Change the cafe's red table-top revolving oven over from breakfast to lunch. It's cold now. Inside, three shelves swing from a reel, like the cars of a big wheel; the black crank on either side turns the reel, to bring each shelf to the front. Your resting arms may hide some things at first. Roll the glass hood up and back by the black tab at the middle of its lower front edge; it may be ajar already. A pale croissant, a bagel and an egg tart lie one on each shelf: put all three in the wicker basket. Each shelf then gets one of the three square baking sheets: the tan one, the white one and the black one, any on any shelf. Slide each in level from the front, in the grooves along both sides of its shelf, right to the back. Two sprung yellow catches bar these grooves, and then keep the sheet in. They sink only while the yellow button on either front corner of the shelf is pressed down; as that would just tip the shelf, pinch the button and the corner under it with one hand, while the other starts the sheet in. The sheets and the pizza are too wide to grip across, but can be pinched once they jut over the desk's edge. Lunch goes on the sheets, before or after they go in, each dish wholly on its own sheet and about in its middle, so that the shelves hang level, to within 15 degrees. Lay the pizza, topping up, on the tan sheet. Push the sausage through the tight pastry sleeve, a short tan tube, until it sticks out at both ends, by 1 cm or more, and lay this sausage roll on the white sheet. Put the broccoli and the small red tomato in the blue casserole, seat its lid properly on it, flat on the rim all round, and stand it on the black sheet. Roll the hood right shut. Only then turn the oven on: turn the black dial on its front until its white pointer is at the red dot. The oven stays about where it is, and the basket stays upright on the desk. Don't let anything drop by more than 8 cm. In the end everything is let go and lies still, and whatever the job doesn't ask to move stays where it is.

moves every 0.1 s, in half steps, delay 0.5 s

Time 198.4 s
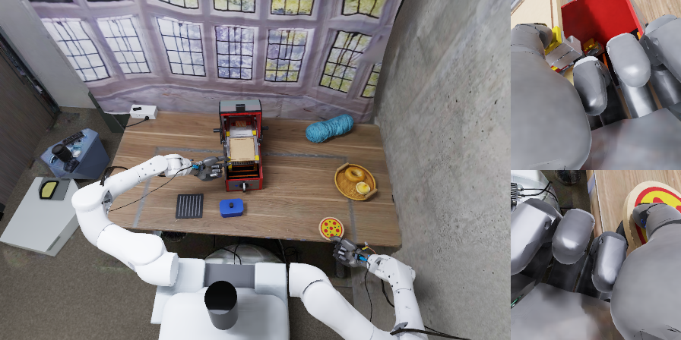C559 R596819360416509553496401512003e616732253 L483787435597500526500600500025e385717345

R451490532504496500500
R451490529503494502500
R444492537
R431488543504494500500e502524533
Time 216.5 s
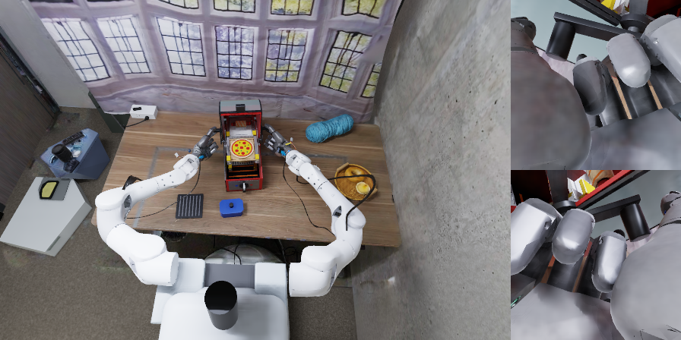C559 R525782480421474556503407463047e595746346 L465782475567475570496593537050e394732350

R500502500500500500460 L500498500500500500460
R500502500500500500460 L500498500500500500460
R500500500500500500487 L500500500500500500483
R499498502500500500495 L499500502500500500495
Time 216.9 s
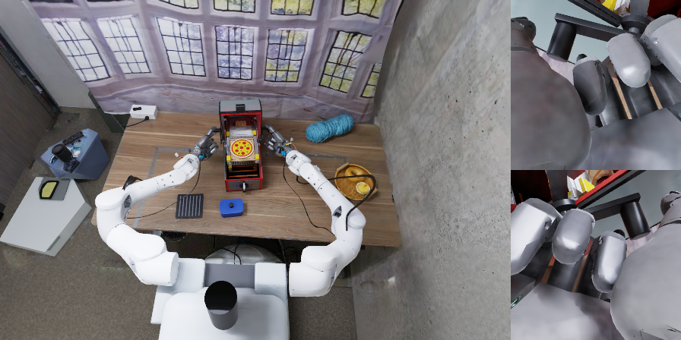C559 R526782480422474556503407463047e596746346 L465782475567475570496593537050e394732350

R499498502500500500495 L499500502500500500495
R499498502500500500495 L500500500500500500495
hold
hold
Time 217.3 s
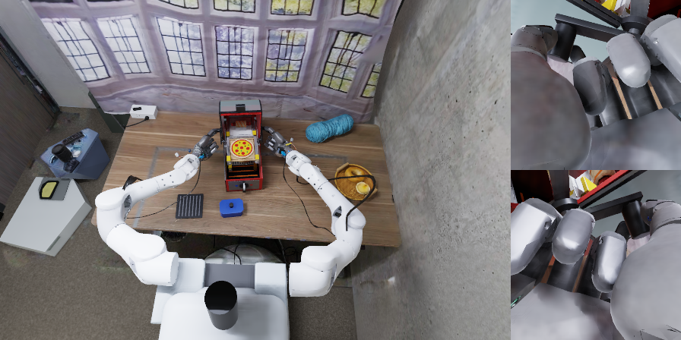C559 R526782480421475556503407463015e596746346 L465782475567475570496593537016e394732350

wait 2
R498504508 L499506506
R498508515 L499510513
R498514520 L498516520
R497518521 L497520521
R498520520 L498522520
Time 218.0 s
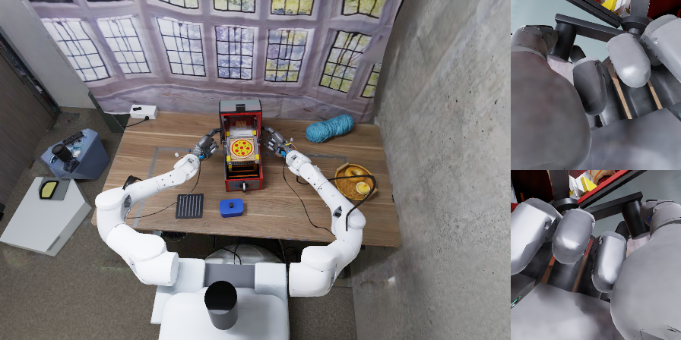C559 R526782480421475556503407463015e595746346 L465782475567475570496593537016e394732351

R499520518 L497524517
R498522515 L498524515
R498524515 L498526515
R497526512 L498528511
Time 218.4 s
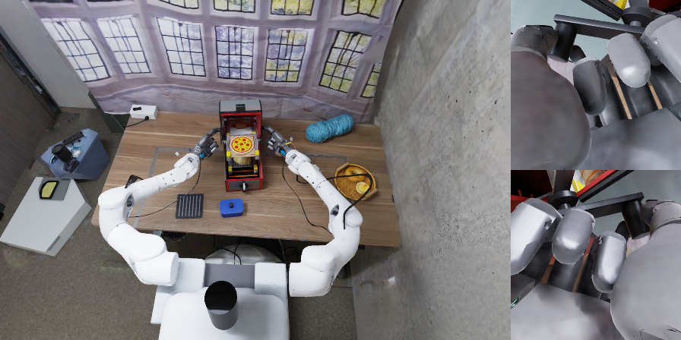C559 R526785483421475557503407463015e592747348 L465785479567475570496593537016e396733352

R498526511 L498528508
R499528506 L498530503
R498530503 L499532502
R498532499 L498536499
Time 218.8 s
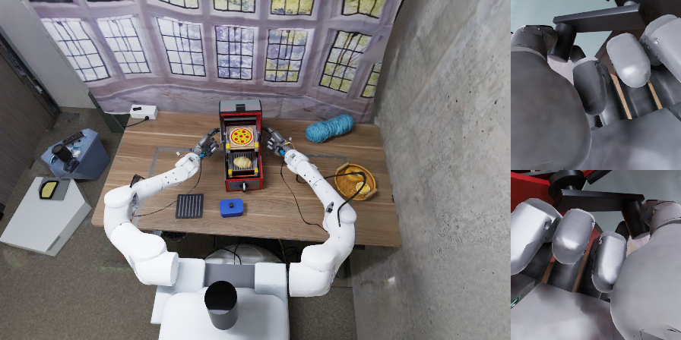C559 R525789486421475556503407463015e587747351 L465789482567475570496593537016e399735354

R499534497 L499536495
R500536493 L499538490
R500540488 L501540487
R500540484 L501542482
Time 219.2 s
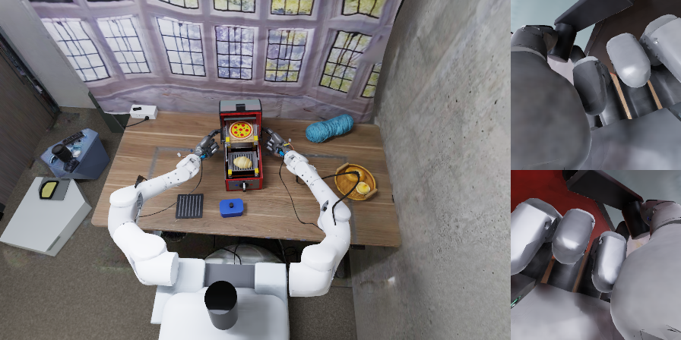C559 R525794488421474556503407462015e583748353 L465794483567475569496593537016e402738355

R500542479 L500544479
R501544475 L502546473
R502544473 L501546470e500524484
R501536478 L501536475e499520486
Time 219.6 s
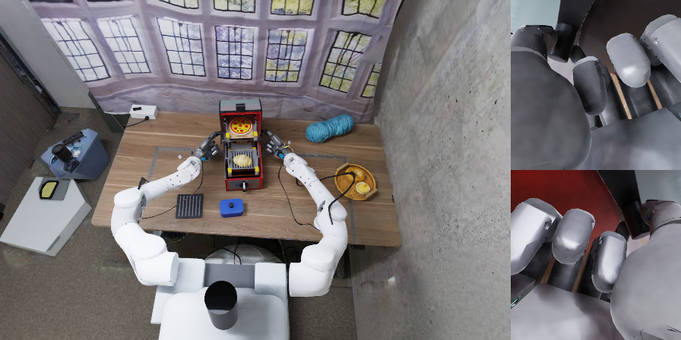C559 R525798488422473556504408461015e581750353 L465798483567474569497592538016e404740355

R500528479 L500530479
R501522482 L502524480
R499522481 L500524479
R500522484 L501522482
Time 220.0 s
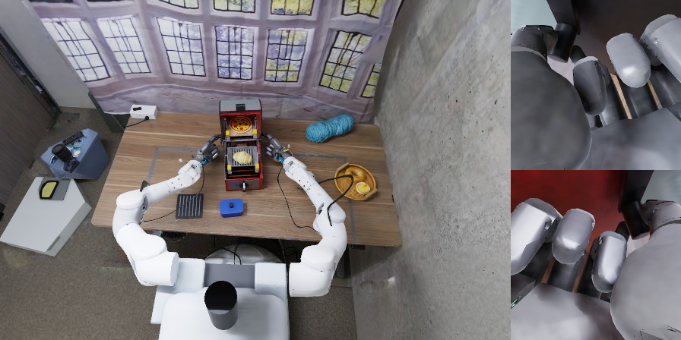C559 R526803485422473557504408462015e581752351 L465803480567474569496592538016e405743354

R501520482 L502522480
R500520479 L501522478
R500518484 L501518482
R501512491 L500514488
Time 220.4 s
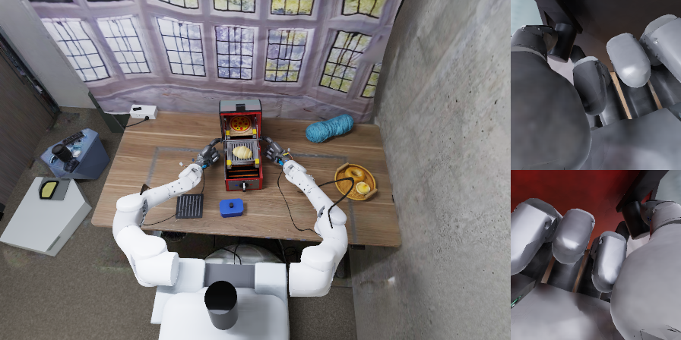C559 R526806482422474557503408462015e582753349 L465806478567474570497593538016e404745352

R499510495 L500512493
R499512495 L500512493
R499510495 L500512493
R499510495 L500512493
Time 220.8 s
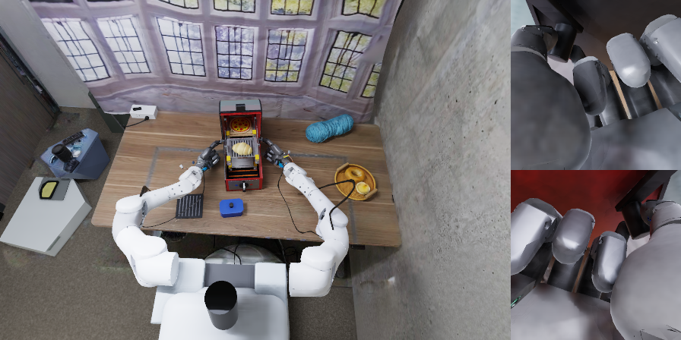C559 R526807480422474557503408462015e583754348 L465807476567474570497593538016e404746351

R499510495 L500512493
R499510495 L500512493
R499506497500500500514 L500512493
R500504500500500500513 L500510493
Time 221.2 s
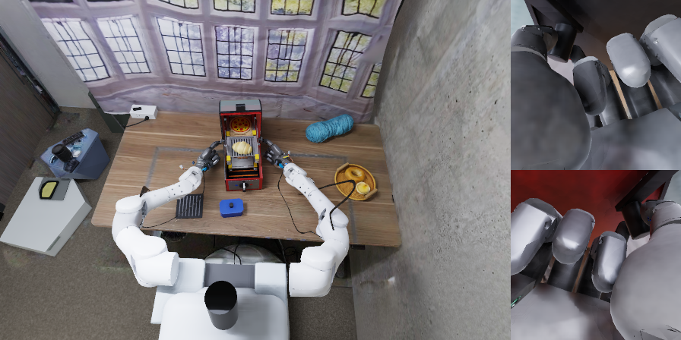C559 R526807480422474556503408462015e583754348 L465807476567474570497593538016e404746351

R499502502498500499526 L500510493
R499492506500500500522 L500510496
R530486508504498498517 L500510496
R560484507505498496509 L500510496
R559490509 L500510496
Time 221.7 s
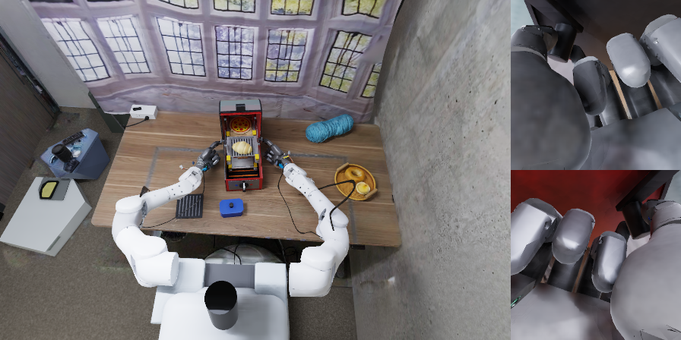C559 R526808480422474556503407462021e584754348 L466807475567474570497593538016e404746351

R553490496507494483500 L500510496
R547488479512484472500 L500510496
R560480477515484467500 L500510496
R553472475515482467500 L500510496
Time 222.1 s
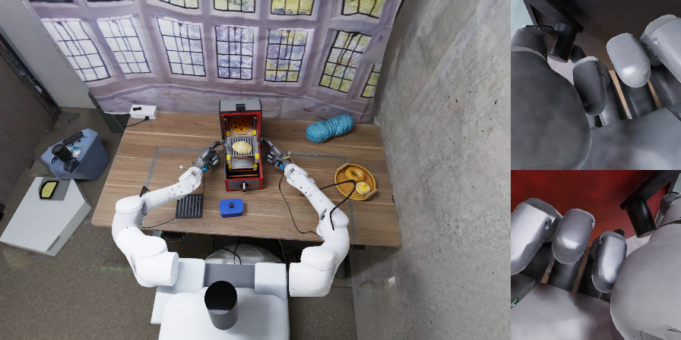C559 R530808479420475555503407462048e585753347 L466807475567474570497593538016e404746351

R538460474516480468500 L500510496
R537454473516482468500 L500510496
R537450473515482467500 L500510496
R536448474515482467500 L500510496
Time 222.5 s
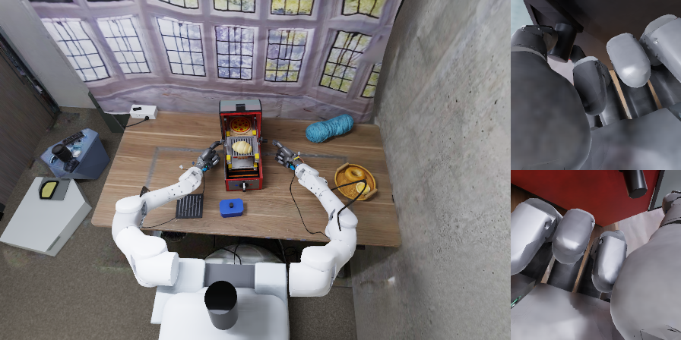C559 R542808476413487548490410457049e593749345 L466807475567474570497593538016e404746351

R536446474516482468500 L500510496
R534448473516480468500 L500510496
R535450472515480467500 L500510496
R536448474515482467500 L500510496
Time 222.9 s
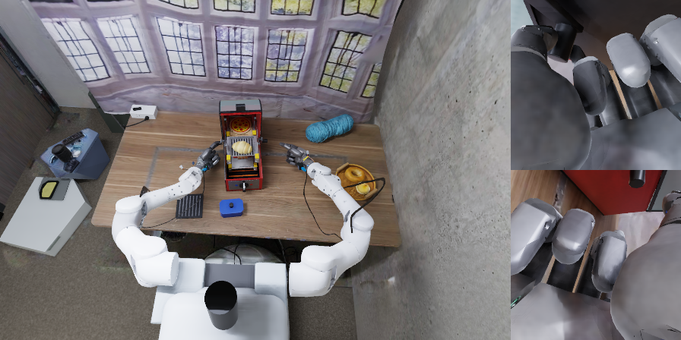C559 R549802469406505535476419446049e604742341 L466807475567474570497593538016e404746351

R533448475514482469500 L500510496
R528450475514480469500 L500510496
R523450476515480467500 L500510496
R519450479516480468500 L500510496
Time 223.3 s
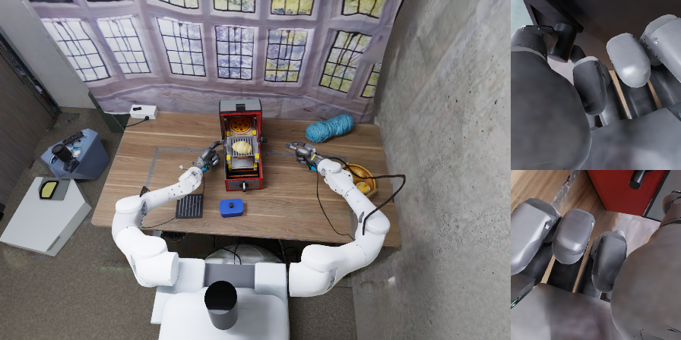C559 R556794463406525523466432435049e612733336 L466807475567474570497593538016e404746351

R514452480515480470500e515478478 L500510496
R511456481514480469500 L500510496
R505456484514480469500 L499508497500500500514
R501456487515480470500 L499506497
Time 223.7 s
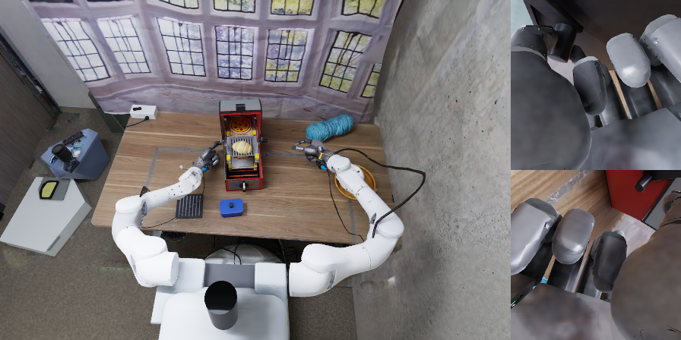C559 R563787457412545514461447425049e618725331 L466807475567474570497593538016e404746351

R493454492515480470500 L500506500497500501505
R489456491515480467500 L500494504
R481458493515480467506 L500492507500500500510
R475460495515480470506 L499490509501500498510
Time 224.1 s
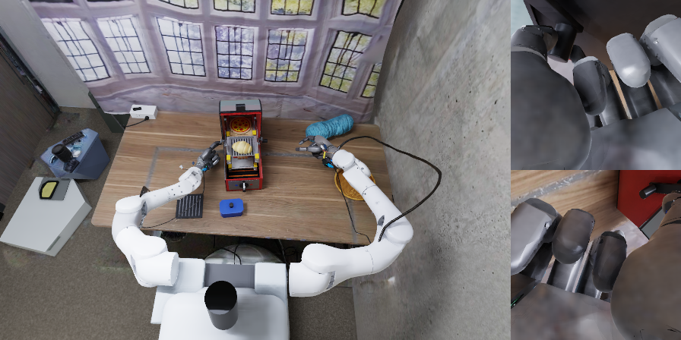C559 R566781452423564506462463415049e621720327 L466807475567474569497593538016e404746351

R468464495514478469506 L499488509503500499515
R464468498514478469500 L501484510503500499512
R454468504514478469505 L488484509503500499510
R447470504514478469500 L475484507503500499505
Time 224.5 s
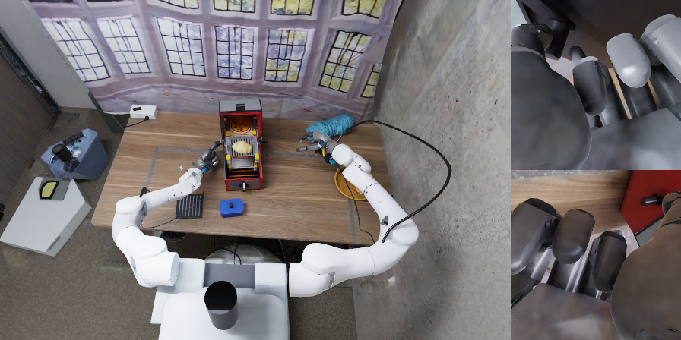C559 R564774450440580503468480408051e622717326 L466809474567476570496593536026e404746351

R444470505514478469505 L464484507503500499507
R444470505514478469500e484506532 L466484506503500499506
R447472504512480472500e482506531 L465484496
R454476504510482478500 L468484488
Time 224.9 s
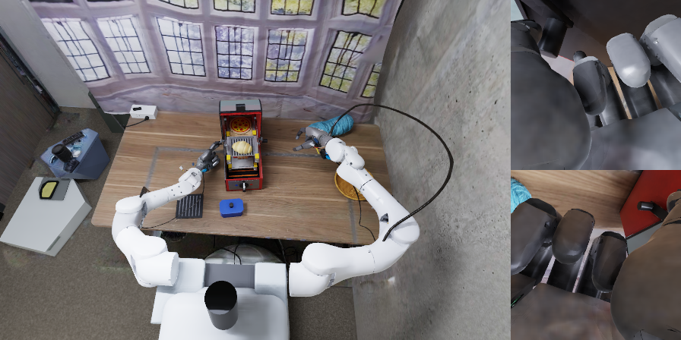C559 R559770449460591503478494403058e621715328 L465809474568476569497593536043e403746351

R464480502508486482500 L471486486
R477486503506492490500 L485488494
R478486501505492491506 L489490496
R483488502504492489506 L490490494
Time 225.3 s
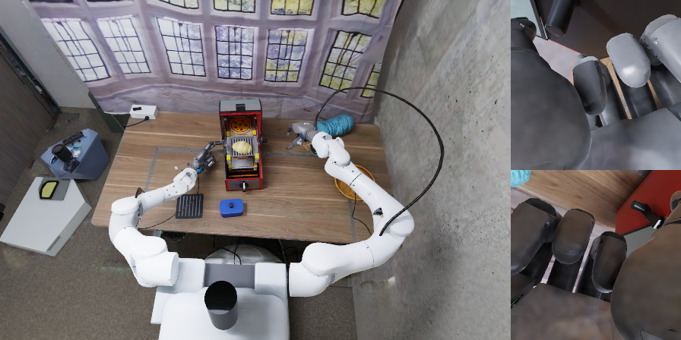C559 R549765450480598507493506400062e618714334 L458809474568476569497593536049e400744349

R478486501505492491500 L485490494
R478488501505492491500 L487490495
R483490502505492491500 L489490496
R481488501505492491500 L487490495
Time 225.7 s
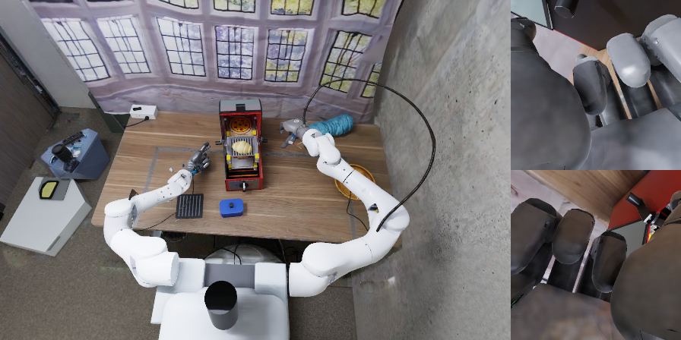C559 R545764450490599510500510400065e616714338 L454808471568475569497593536050e396743346

R484488500502494492500 L488490497
R487490499 L493490500
R493490500 L498490503
R497494501 L500490504
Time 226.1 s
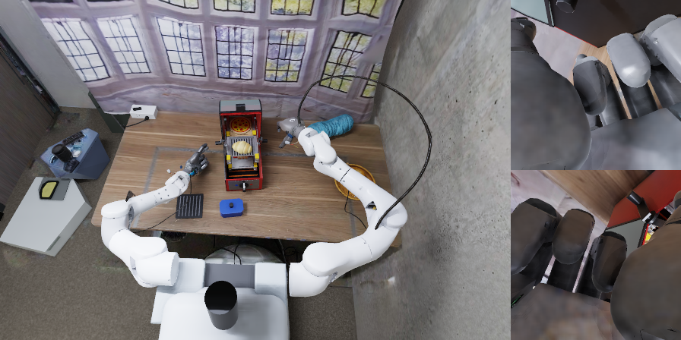C559 R542763451496599513506513401067e615714340 L451808469568475569497593536050e394742345

R497494501 L500490504
R497494501 L500490504
R497494501 L500490504
L500490504
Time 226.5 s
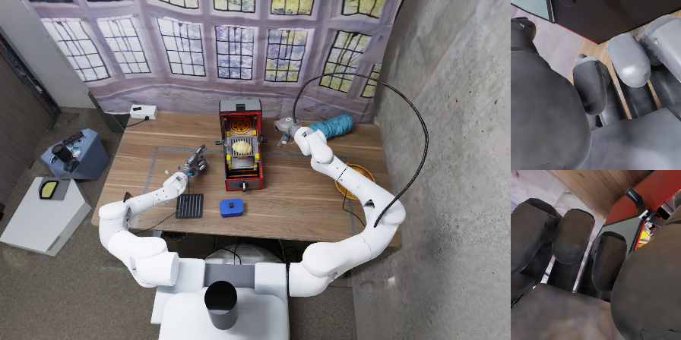C559 R540762450499599513508513401067e614713341 L450809468568475569497593536050e393742344

L500492504
L500494504
L500494504
hold
hold
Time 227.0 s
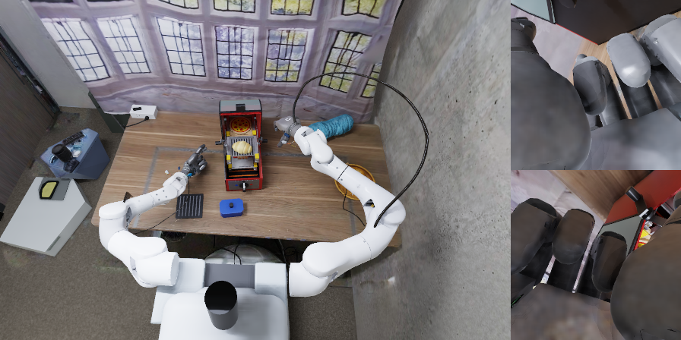C559 R540761451499599513509513401067e614713341 L450808468568475569497593537050e393742344

hold
hold
hold
hold
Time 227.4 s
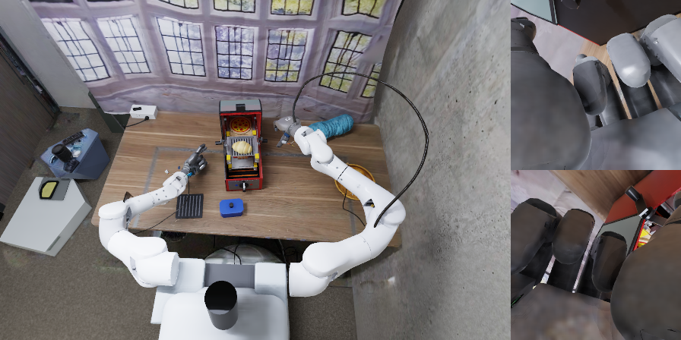C559 R540761451499599513509513401067e614713341 L450807468568475569497593537050e393742343

Le499524481
Le501546462
L495506497e506560453
L493508496e513564450
L492516491e518566448
L487532483495498504500e524572442
L486538480494498506500e534580437
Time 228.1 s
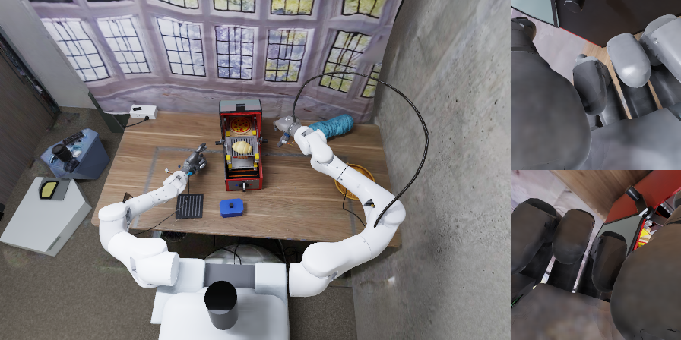C559 R540761451499599513509513401067e614713341 L451806469569475568497592538050e394745341

L479540481492498507500e545584434
L467542481492496507500e552586433
L455546481492494507500
L445554480491492508500
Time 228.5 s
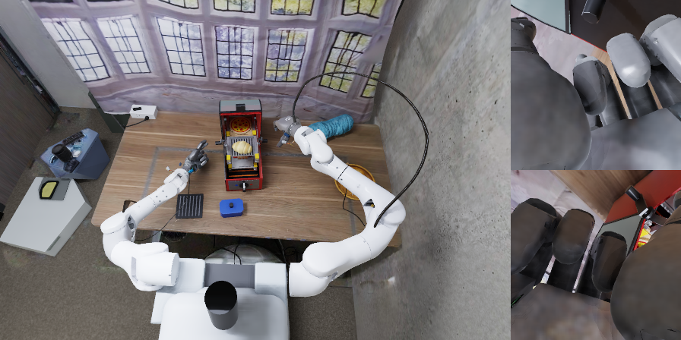C559 R540761451499599513509513401067e614713341 L453802471567471568499592540050e396754336

L450556478491494511500e524546454
L465548477491498511500e527546458
L453552477489494507500
L443558479491492508500
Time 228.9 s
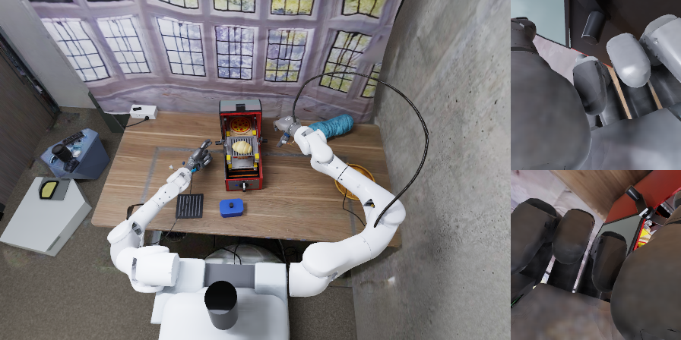C559 R540761451499599513509513401067e614713341 L456800471568469566502591541050e401761332

L449560477491494511500
L454560476489494512500
L454558476489494512500
L454556476491494511500
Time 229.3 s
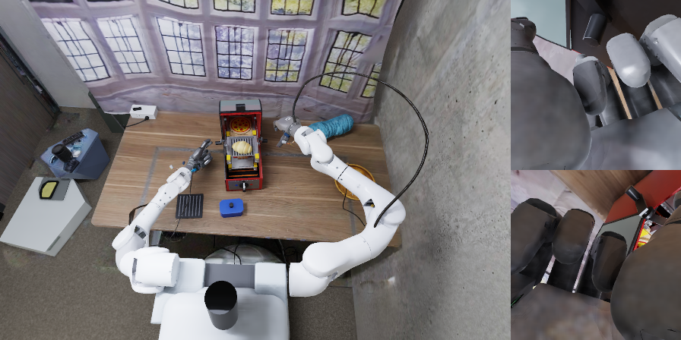C559 R540761451499599513509513401067e614713341 L456800471568469566502591541050e404765330

L461540484493494508500
L472522493495496504500
L483508497
L491504499
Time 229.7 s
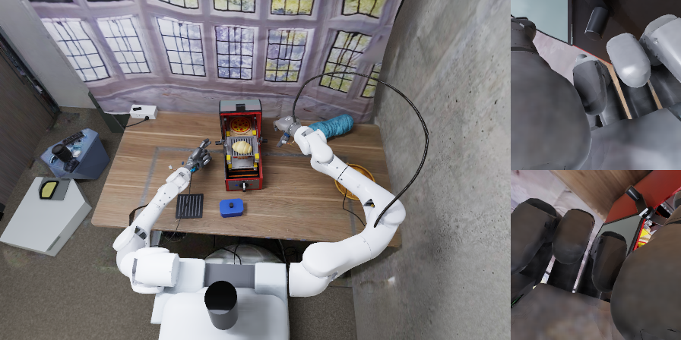C559 R540761451499599513509513401067e614713341 L455802470568471567500592539050e404765329

L497504498
hold
hold
hold
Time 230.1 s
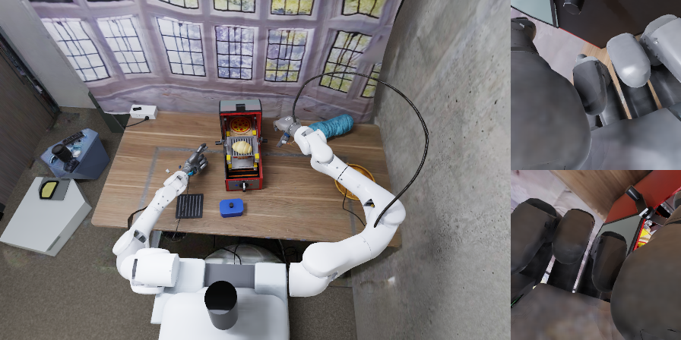C559 R540761451499599513509513401067e614713341 L450807469568475569497593537050e404767327

hold
R474504501497504501507 L496500470495504501500
R449506501496506500507 L490502441488506505500
R434506499496506500500 L484504431485508505500
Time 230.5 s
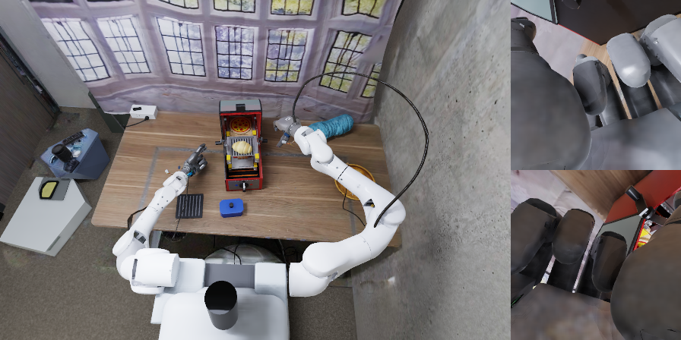C559 R540761451499599513509513401067e613713342 L450807468568475569497593537050e403767325

R434508499496506500507 L488504429485508505500
R433508500493508500507 L487504426485508505500
R437508501493508500500 L489504427485508505500
R438506503496508500507 L486504428485508505500
R438508503494508499507 L486502428485510505500
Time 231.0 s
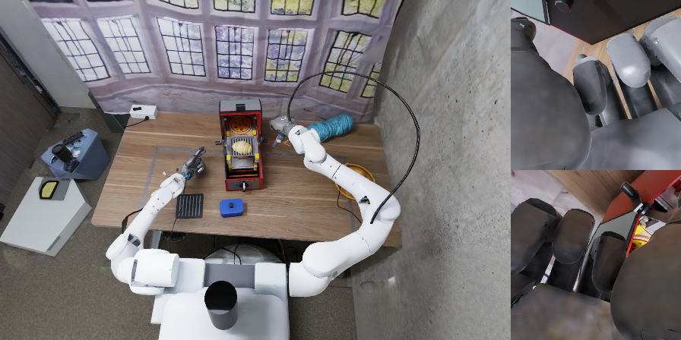C559 R532762451499599511505511401073e609714347 L449808460570481569496595530050e398764320

R439508502494506499500 L485504429485508505500
R445512503496506500506 L485504429484508507500
R450518503496508500506 L488506424484510507500
R453522501494508499500 L488504429487508506500
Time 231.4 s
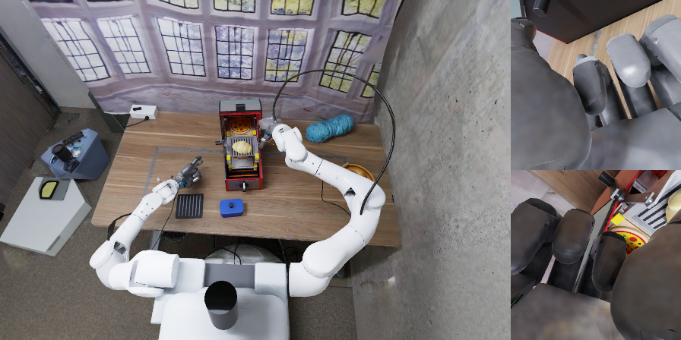C559 R519763451499600507499507400082e599715356 L447808445574491566495598520050e389758312

R462528501496504500500 L486506428485508505505
R473534503498504499500 L487508426483508506505
R480542502 L485506429484508507500e485468466
R488548497 L488512429485508505500e492484461
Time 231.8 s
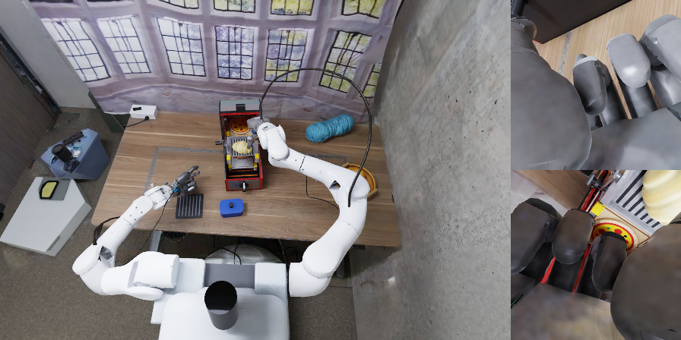C559 R507765451500600503494502400089e589715363 L444809431579500562492599509050e381749306

R498546499 L488514433486506504500
R504542500 L489514443488506505500
R504530500 L491510460491504504500e503510474
R503524499 L496520479e511532481
